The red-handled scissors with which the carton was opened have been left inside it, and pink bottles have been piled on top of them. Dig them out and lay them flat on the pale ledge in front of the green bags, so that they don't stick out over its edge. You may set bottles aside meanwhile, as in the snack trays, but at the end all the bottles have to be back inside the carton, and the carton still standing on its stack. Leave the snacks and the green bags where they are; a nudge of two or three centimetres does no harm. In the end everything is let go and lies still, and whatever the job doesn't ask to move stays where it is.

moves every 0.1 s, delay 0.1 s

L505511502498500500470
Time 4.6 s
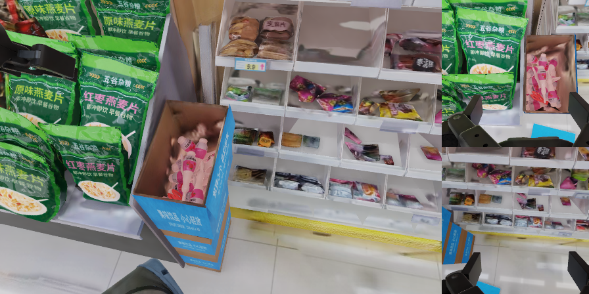C558 R590586316504587549599501489088 L425584339505586551599503485088

L509522505497499500470
L516539509494498500471
L519547511493498500486
L524557513492498500500
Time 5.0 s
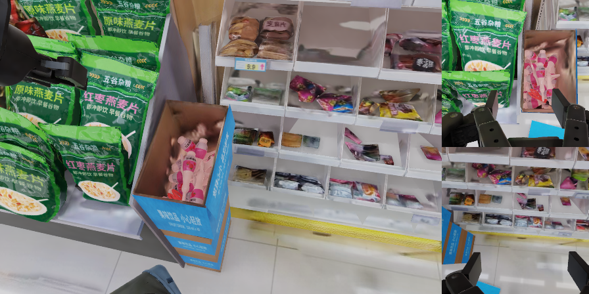C558 R590586316504587549599501489088 L430596342505589546599502486058

L525560513492498500500
L527563514491498500500
L527562514490498501500
L527563514490497501500
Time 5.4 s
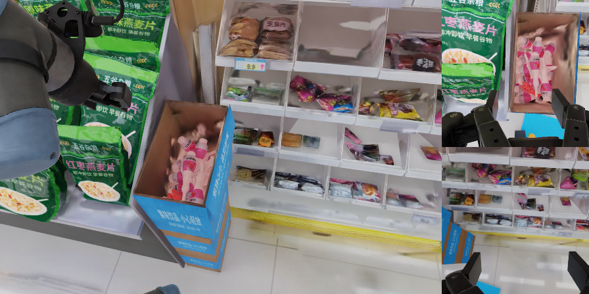C558 R590586316504587549599501489088 L438615346504593538599501488058

L526563514491497500500
L526563514491497500500
L526563514491498500500
L527562513491498501500
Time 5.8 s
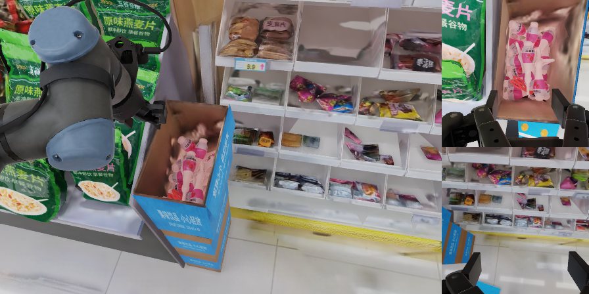C558 R590586316504587549599501489088 L448638351502596527600500492058

L527563513491498500500
L525558512491498500500
L522554511492498500500
L517540510494498501500
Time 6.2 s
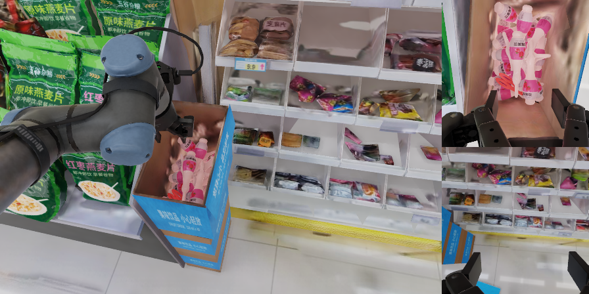C558 R590586316504587549599501489088 L457660356501599515600499494058

L514532508496498501500
L507516505
L503507502
hold
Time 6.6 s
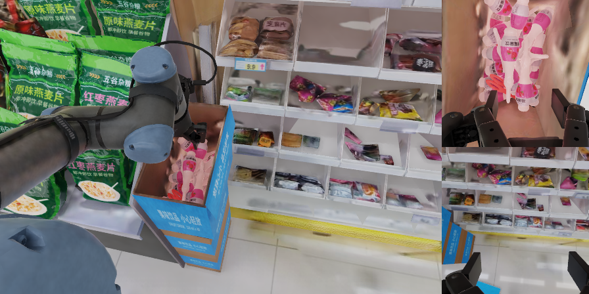C558 R590586316504587549599501489088 L462671358500599511600500496058

hold
L498511504500501499500
L496522507501502498500
L493540511502502496500
L491549513502502496500
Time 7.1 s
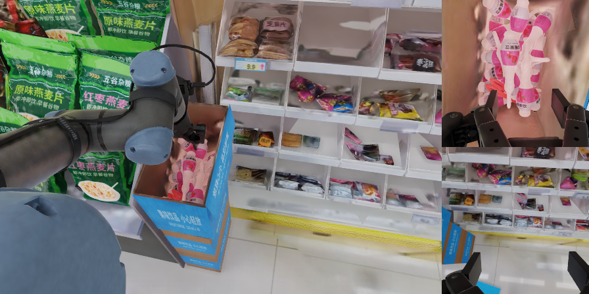C558 R590586316504587549599501489088 L461676361502599512600499495058

L489559515502503495500
L489562516502504495500
L491560514502503496500
L494555512502502497500
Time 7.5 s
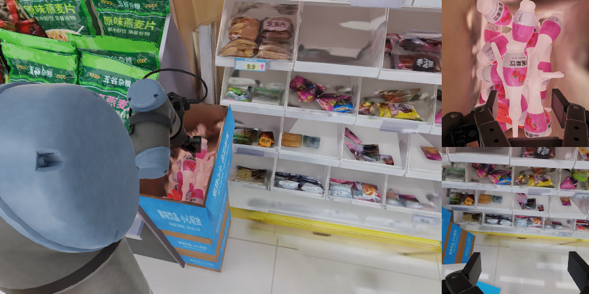C558 R590586316504587549599501489088 L457699367509598515599492490058

L497543507
L499534504
L500517501
L500507501
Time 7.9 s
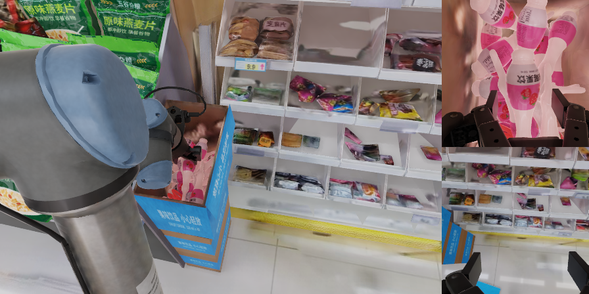C558 R590586316504587549599501489088 L456711369511598516599491489058

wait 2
L500504501500500501500
L501507501500500503500
L501510501500500504500
L502510500501500503500
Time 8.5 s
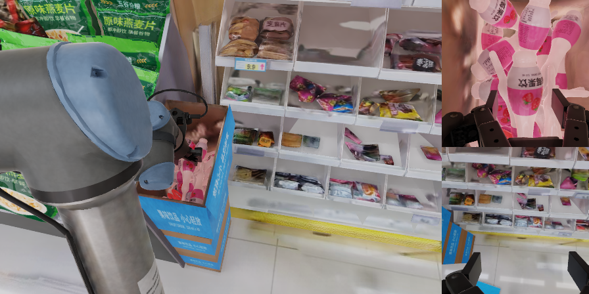C558 R590586316504587549599501489088 L456713370508598516599493489058

L501510501501499502500
L501510500
L501508500
L501505500
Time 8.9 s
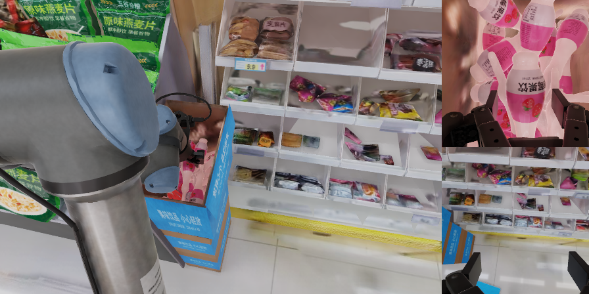C558 R590586316504587549599501489088 L456717370506598517599496490058

L501504500
L501504500
L501504500
L501503500
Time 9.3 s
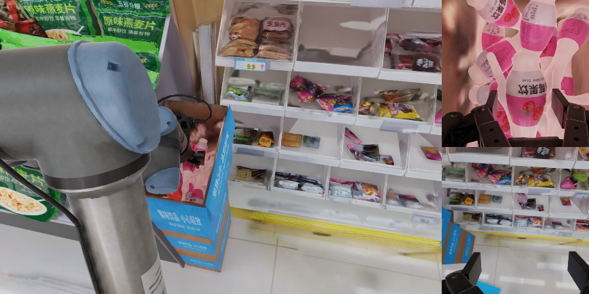C558 R590586316504587549599501489088 L457718370506598517599496490058

L500504500
L500504500
L500503500
hold
